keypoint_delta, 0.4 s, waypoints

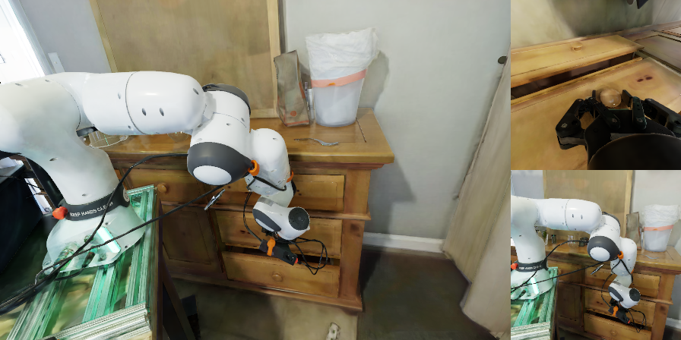R -6 755 788, -24 76 60, -86 -46 23, 63. Camera 354, -5 47 88, 99 11 0

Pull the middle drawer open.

R500500501451473514548525488
